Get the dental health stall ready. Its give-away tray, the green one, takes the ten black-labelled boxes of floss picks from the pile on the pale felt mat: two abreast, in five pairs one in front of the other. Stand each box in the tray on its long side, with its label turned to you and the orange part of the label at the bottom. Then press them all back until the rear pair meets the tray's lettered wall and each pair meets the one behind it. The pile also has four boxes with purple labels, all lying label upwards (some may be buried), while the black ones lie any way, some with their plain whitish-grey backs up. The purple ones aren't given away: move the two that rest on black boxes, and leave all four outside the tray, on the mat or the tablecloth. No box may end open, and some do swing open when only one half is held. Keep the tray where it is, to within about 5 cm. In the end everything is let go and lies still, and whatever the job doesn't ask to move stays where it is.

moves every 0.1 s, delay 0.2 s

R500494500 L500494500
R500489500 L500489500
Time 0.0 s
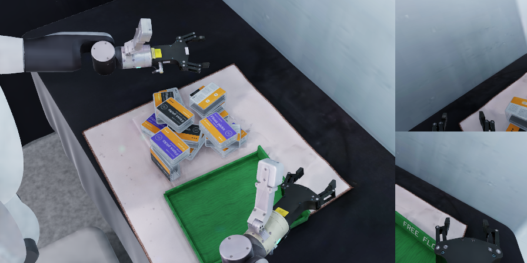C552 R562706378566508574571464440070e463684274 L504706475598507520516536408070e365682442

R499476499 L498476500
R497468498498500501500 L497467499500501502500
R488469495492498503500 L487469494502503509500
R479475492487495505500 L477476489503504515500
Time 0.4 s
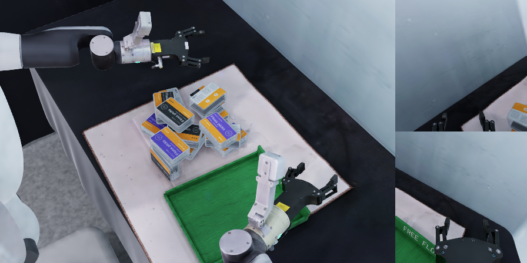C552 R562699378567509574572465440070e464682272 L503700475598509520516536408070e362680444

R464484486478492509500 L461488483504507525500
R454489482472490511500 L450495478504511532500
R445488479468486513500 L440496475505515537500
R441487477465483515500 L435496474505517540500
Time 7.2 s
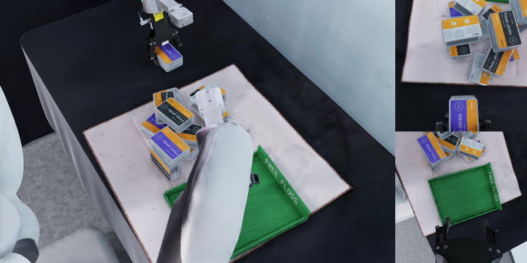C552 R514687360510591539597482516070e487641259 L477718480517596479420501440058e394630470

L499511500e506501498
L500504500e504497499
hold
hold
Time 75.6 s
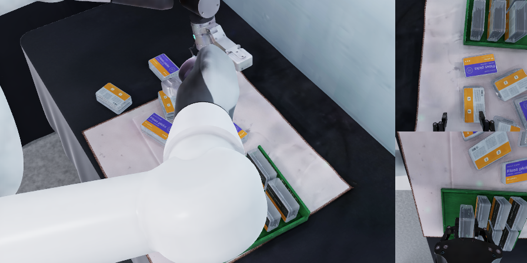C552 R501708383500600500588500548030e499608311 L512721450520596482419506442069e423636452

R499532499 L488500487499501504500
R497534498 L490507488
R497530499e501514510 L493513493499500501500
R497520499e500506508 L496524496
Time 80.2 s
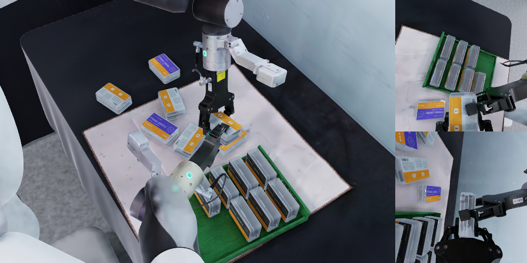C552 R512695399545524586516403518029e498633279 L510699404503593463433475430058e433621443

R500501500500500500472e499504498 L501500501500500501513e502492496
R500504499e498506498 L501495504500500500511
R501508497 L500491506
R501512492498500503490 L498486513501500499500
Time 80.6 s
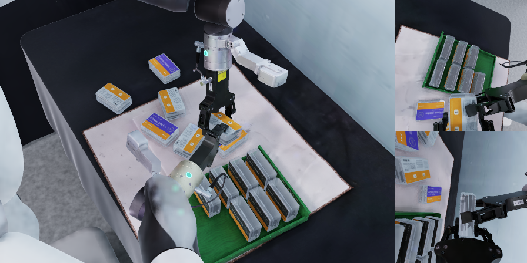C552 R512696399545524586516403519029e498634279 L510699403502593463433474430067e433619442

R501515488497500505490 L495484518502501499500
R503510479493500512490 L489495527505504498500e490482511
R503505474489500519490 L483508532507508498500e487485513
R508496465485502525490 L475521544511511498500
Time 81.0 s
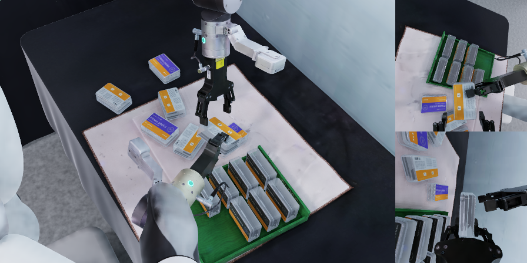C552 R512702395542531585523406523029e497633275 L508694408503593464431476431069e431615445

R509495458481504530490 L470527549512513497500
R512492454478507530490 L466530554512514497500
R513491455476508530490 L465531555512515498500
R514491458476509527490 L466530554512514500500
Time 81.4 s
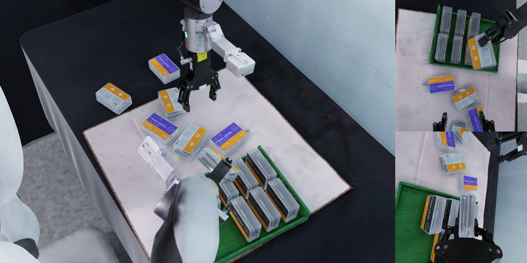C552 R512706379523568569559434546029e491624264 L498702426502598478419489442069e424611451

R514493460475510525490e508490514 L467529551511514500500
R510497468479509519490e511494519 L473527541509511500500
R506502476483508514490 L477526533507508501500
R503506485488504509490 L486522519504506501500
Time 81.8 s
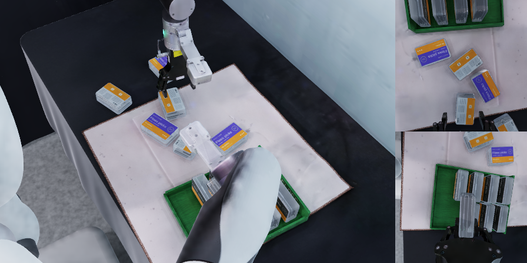C552 R515705360497593537584482552029e492617264 L485714447501600495408498460069e416611458

R503507493494502504490 L491520511502503500500e494516507
R501506497497501502490 L496512505e495515506
R499504498 L497506500
hold
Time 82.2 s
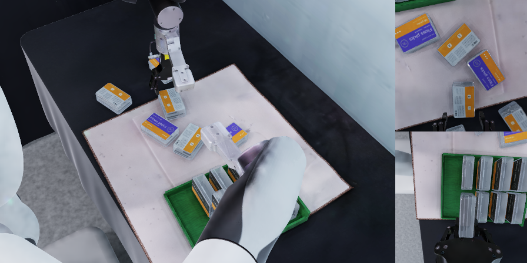C552 R517707354488596523587499548029e494616270 L480722454500600501406500467069e413614461

hold
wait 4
R500505501 L500505500
R499510502 L500510500499500500500
R498521502 L500520500
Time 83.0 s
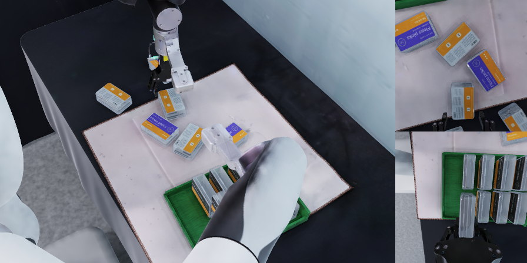C552 R517707354487597522588500548029e495616271 L480723454500600500406500467069e413616461

R498531501 L501528500
R498533499 L500524499
R498530499 L499516500
R498519500 L500507501500500500460e499510501
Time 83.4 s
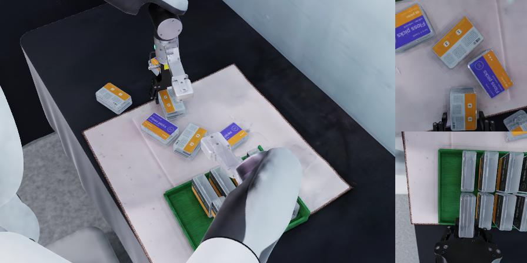C552 R517716355488597523588500548029e496619273 L480731454500600499406500467069e414621461

R498510500 L500503501500500500460e498507501
R500503500500500500514 L500501500499499500460
R500500500500500500510 L500501501500500500460
R500499500501500500507 L500495501500500500460
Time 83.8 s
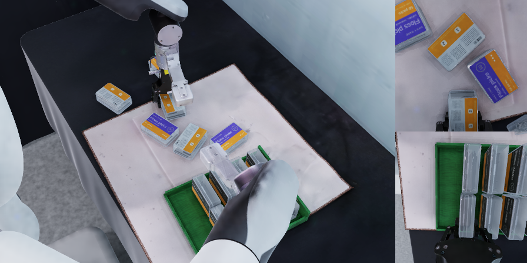C552 R516723354487597522588500548029e497622275 L480734454500600499406500467057e414624461

L500489501500500500460
R501491500 L501475498498502500490
R500483501 L502464495497505499490
R498471508502495499500 L506463487493512496490
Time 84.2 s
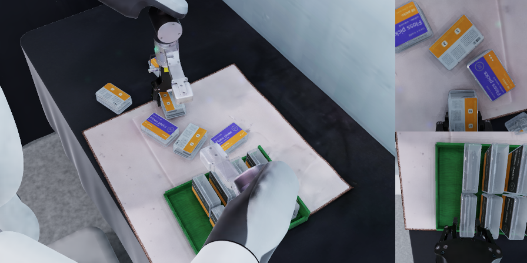C552 R516723354487597523588501548038e497621275 L479731453500600499405499468057e413622461

R495464514504489500500 L507467479488518495490
R490465526509479500500 L508474470484524492490
R485470535513472499500e504499509 L510478464481529488490
R477471545517465498514e506503515 L510480460480532485490
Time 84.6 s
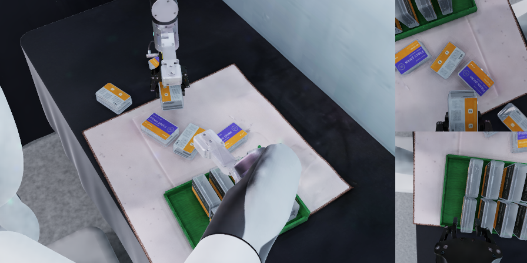C552 R513712358483595525581499559038e497618274 L481718446503599484401501489057e409617463

R471471553521459499514 L511480459480532482490
R469471556524457497510 L511480459480530479490
R470471556527458495500 L510481459481528477490
R472473551526464495500 L508483463483524477490
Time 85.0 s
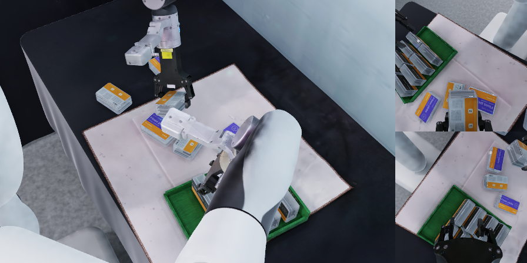C552 R502699377467587537539477589051e499619281 L486709428511588453410529532057e407620465

R475477545524470495500 L508484466485521479490
R481483533519478496500 L506488476489514484490
R486488524513485497500 L505491481491509488490e498520500
R493494513507492498500 L502495490495505493490e497514500
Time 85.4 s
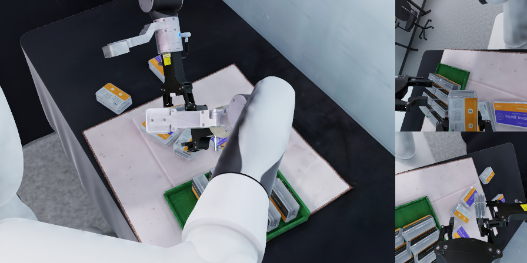C552 R492689395453575546495446584052e501621292 L489702414516572432437560548057e406625465

R497497506503497499500e500507503 L502498497498501497490
Re500506499
hold
hold
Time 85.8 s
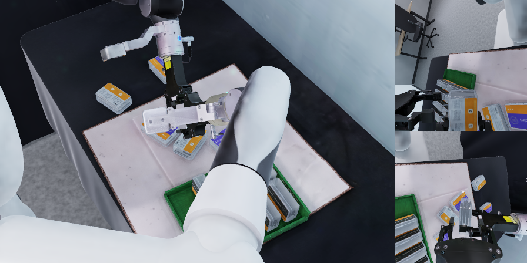C552 R488686401449571548482436575052e502623296 L490700409518565426448570549057e406631465

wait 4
R498504502
R496508504
R489515510
R485519514
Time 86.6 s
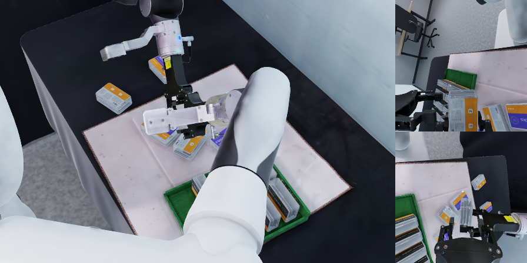C552 R488687402449571548482436575052e502625296 L491700409518564426449571549057e406631465

R486516510501499501489
R491510506501499500489
R495505503500500500460
R497501502500499501460
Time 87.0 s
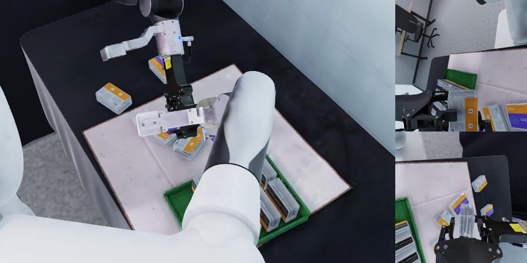C552 R484693406449571549482436574049e502628299 L491700409518564426449571549057e406631465

R498500500500499500470
R499500500500500500472
R499500500500500500472 L500500500500500500514
R499500500500500500472 L500500500500500500514
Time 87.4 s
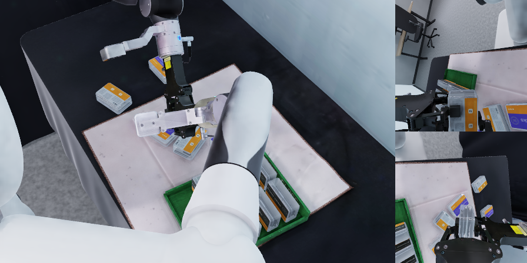C552 R483694407449570549482435574029e502628300 L491700409518564426449571549057e406631465

R500503497 L499497504500500500512
R501505493 L498494508
R501509488497502501490 L496491517502499502500
R502511485494504501490 L494490523504498503500
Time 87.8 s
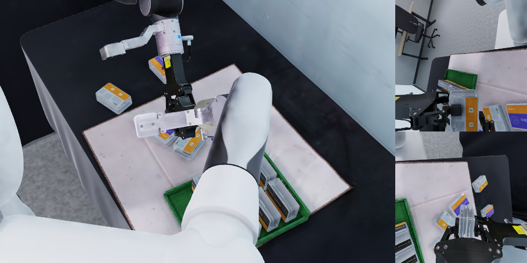C552 R484694406449571549482435574029e502628299 L490699410518564425449571548069e405630465

R502509483487511501490 L493498526509497505500
R503505483482517502490 L490507524513496507500
R503503480476524501490 L487515525518493510500
R505505476470531500490 L484519529522491512500
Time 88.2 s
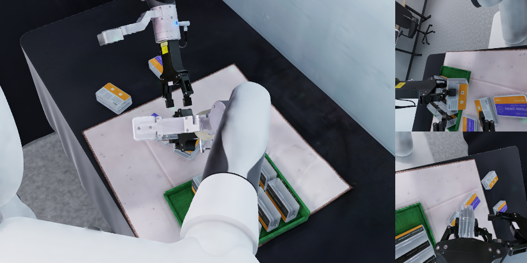C552 R485699401453575546490444582029e502628296 L488696417517569430444566551069e403626467

R504504473470536498490 L482520531524490512500
R503504473472538495490e499485505 L483519531525489511500e497490501
R502505473475539493490 L482520531525488510500e500492499
R502505475477539491490 L483519528524488509500
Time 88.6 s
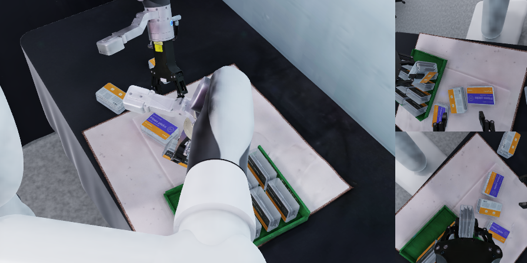C552 R488702389473593526538485591029e502620296 L481705431511591460426534558069e402618467

R502505479482533491490 L485517525521491507500
R500506484487526491490 L488513519517493505500
R499508489492517494490 L491509513511495504500
R497511494496509497490 L494506507507498503500
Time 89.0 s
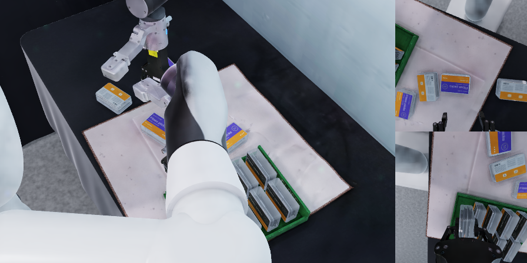C552 R490705379495600505581501559029e502617300 L475712443503600493414507551069e403615466

R498508498498504499490 L497503504503499501500e506489495
R497504500e500494504 L498502501e505488496
Re499491503 L499500503
R502499500
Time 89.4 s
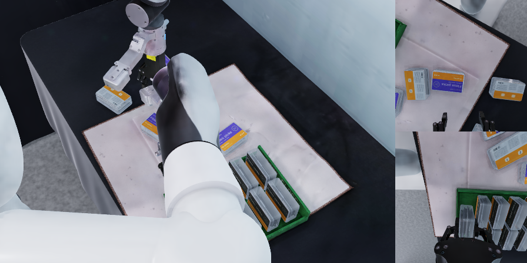C552 R490708376500600500588500548029e502621302 L473715445501600500412500548069e405613465

hold
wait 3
R500505501
R500510501 L500500499
R499522500
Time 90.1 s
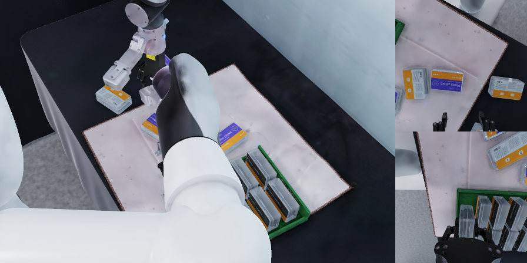C552 R490708377500600500588500548029e502619303 L473715446500600501412500548069e406611465

R499532499
R498534498e500511507 Le503494497
R498530498e500507508 Le503494497
R500517499 L500499501501501500500
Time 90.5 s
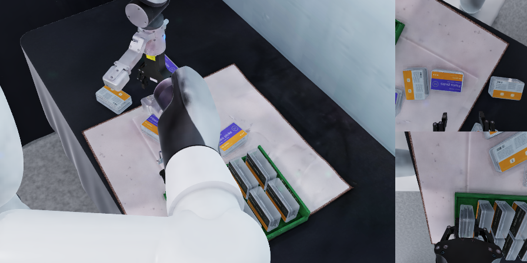C552 R491715377501600500588499548029e502623304 L473715445500600501412500548069e406611464

R499509499 L500500500501502499500
R499504500500500500514 L503500497501509496500
R499502500500500500509e500490505 L504500495502516494500
R499501500500500500507e499487506 L505501491504526490500
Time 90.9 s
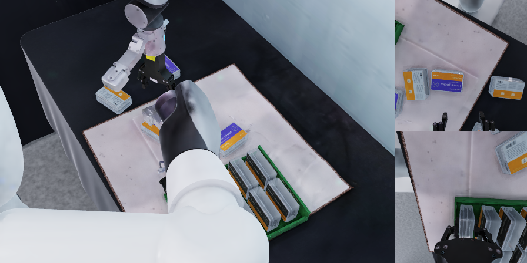C552 R490723377500600500588500548029e502625306 L473714445502600502414501552069e406609464

R503498500 L507501488506533487500
R502491500 L506501484508539488500e487506507
R500483500 L508501482511543488500e489509507
R504473495e497471494 L508502480512543490500
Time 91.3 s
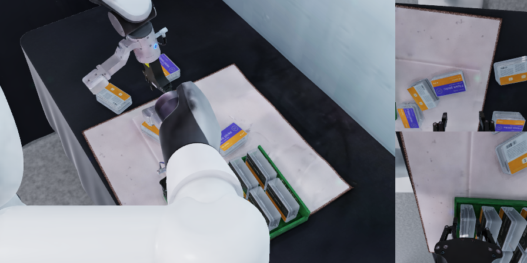C552 R490723377500600500588500548038e502621307 L477715441520598506444506583069e403608465

R507467490e495463489 L507502480514543492500
R518469480 L508502482515544496500
R521475471 L508502481516544499500e511502495
R526478460 L510501483515543501500e514502494
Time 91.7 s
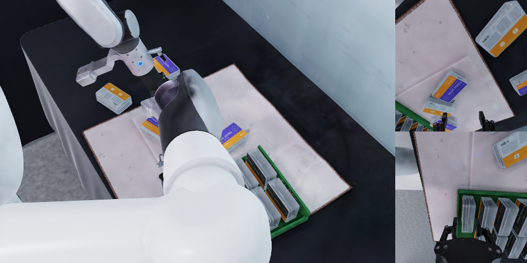C552 R491713373499600500587501549038e501612303 L482715434537593506507491599069e403609466

R529478454 L509502480513544505500
R530479456 L511501484512544507500
R527480459 L512500486511545509500e527486478
R521484468 L512500487508546510500e527491477
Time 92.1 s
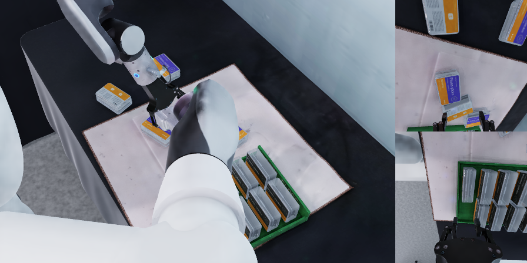C552 R501705357500600499587501549038e497603288 L485716425535594499567475570069e410607461

R516487476e491506471 L512500484504546512500
R509493487e496512480 L512500486500546513500
R502498496 L513500487497545513500
R496500505 L511504491496536511500
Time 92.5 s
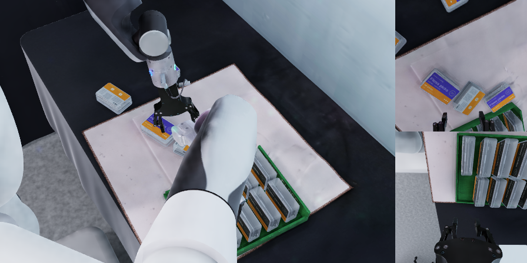C552 R509699345501600499587500549038e493601276 L488716418514598487599487506069e422604451

R493500511 L510508491495529508500
R486501523 L507512493495519505500
R480501532e512506526 L505514495496510503500
R474501543e514508537 L502510498498504501500
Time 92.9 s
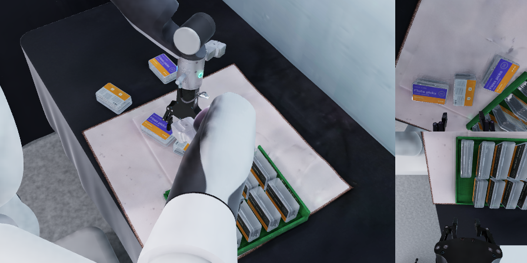C552 R508698347500600500588500548038e493603275 L491717414492598480591500460069e432610442

R470502549 L502505499
R472502546 L502502500
R474503541
R481506530
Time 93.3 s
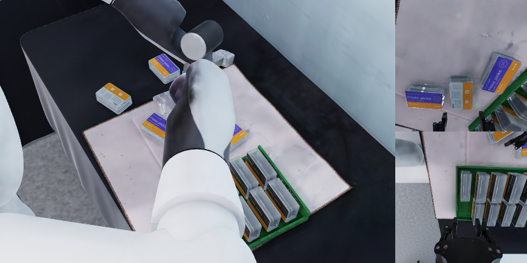C552 R497698365501600500588499548038e498605290 L492721413487597478588500452069e435615439

R486509521e501499526
R493508511e498493517
R499505504
R501503501
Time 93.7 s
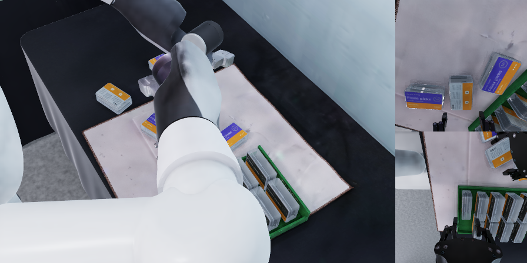C552 R490700376500600500588500548038e500607302 L492721413487597478588500452069e435615439

hold
hold
hold
R500497499500500500515 L500504500501501501500
R500492499500500500515 L500509500
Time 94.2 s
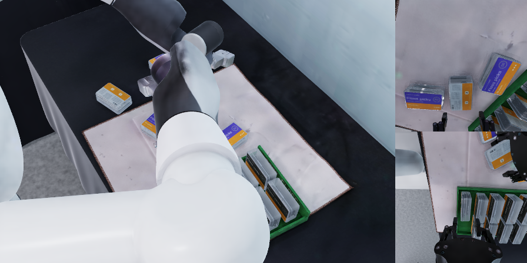C552 R490701377500600500588500548038e499606304 L492721413488597478588500452069e435616439

R500487500501500499510 L499520500
R501485501503499499500e493479497 L499528501
R502490502506496497500e493480491 L498525501
R507494502508494493500 L497517500
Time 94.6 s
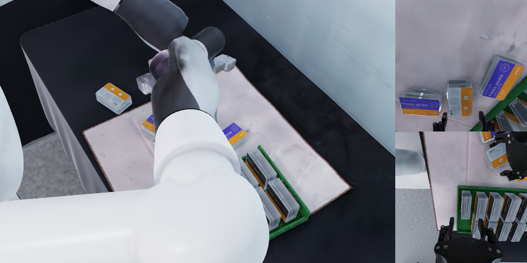C552 R490698377500600501587500549052e499604303 L493726413487597479587501451069e436619437

R505498502512492492500 L498508501500500501460
R505498503514490491500 L497503502500500501460
R503498502515490490500e496501470 L497500503501499500460
R504498502515490488500e495502470 L496500503501499500460
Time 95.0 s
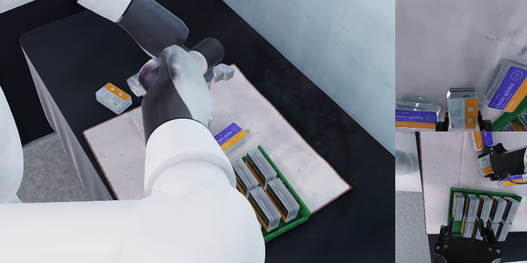C552 R492696379509598516581483556052e498601296 L492732413486597478587501451058e437624436

R505498501514490487500 L497495502500500501460
R504499502514490488500 L499489502500500501460
R503499502514490487500 L502475500500497500490
R503500501514491486500 L504463498500493500490
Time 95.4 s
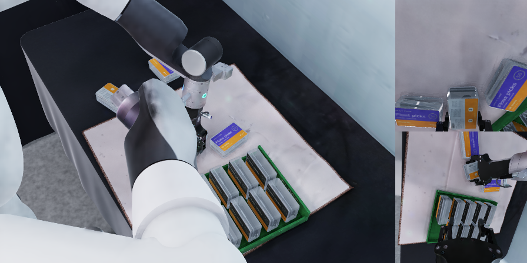C552 R494695381522589540566456561052e496603285 L491731413486597479587502451057e436622437

R502501500513492486500 L511462495500483499490
R502502500512492486500e497525477 L516466491500475499490
R502502501512492486500e497529479 L521471487497465500490
R502503500512494486500 L527474483496457500490
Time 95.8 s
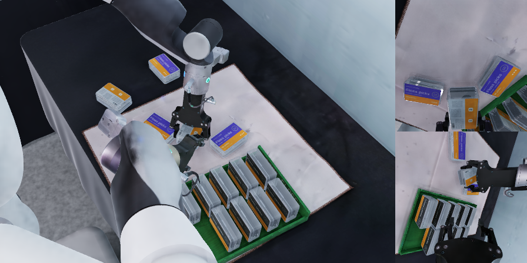C552 R497693383533571562544431557052e495608276 L494718411491597476595502468057e435614439

R502504499511495485500 L529476482494453502490e494503510
R502503500511495484500e498527491 L529475480491452503490e494509511
R503504500510495484500e498531491 L528476479487452504490
R505506499510497486500 L527477480486455505490
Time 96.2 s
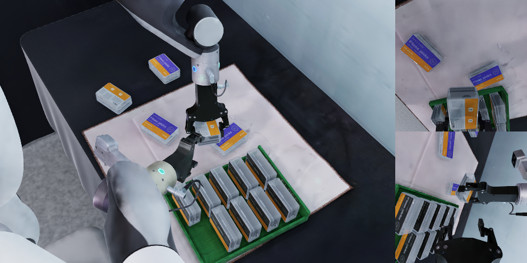C552 R498692385540548578519413545052e495617271 L507708405508595469594503533057e432612442

R506507505507498489500 L522481483487464505490
R507510511504499492500 L518484486488471505490
R506506514503499495500e502521507 L513490491492480503490
R505505512e500519502 L507494494494488502490
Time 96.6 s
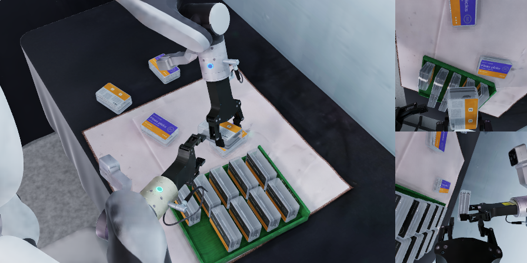C552 R501693387544529585499406533052e495627271 L518699397523589462558519579057e431618445

R504504505 L502497498497495501490
R501501502 Le501493498
Le501492498
hold
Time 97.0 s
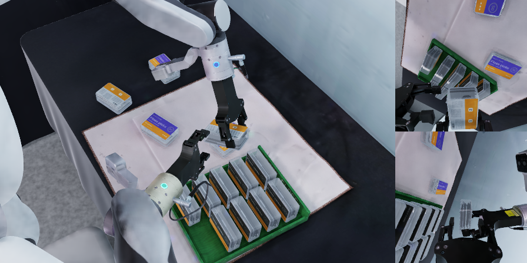C552 R503694391545526585496405531052e496632273 L520697395528587459545526585057e430621446

hold
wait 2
R502501505
R504503509501500499500
R508505517
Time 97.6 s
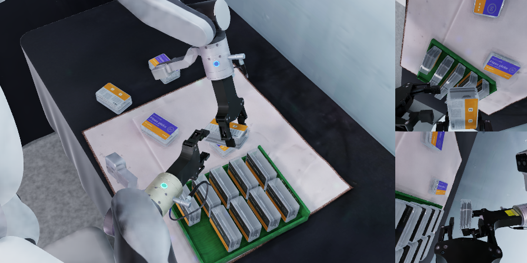C552 R503694391545526585496405531052e496632273 L520697396528587460545525586057e431619446

R512508522
R509505520500500500489
R506504513500500500489 Le501493497
R502502506500500500460e500505502 Le502492497
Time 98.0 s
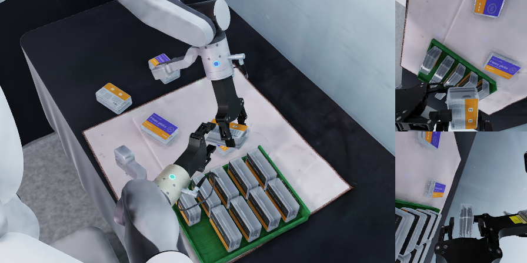C552 R506696398545525586495405530050e498634279 L520697396528587460545525586057e431619445

R501501501500500500460
R500500499500500501470
R500500500500500500472
R500500500500500500472 L501500501500500500514
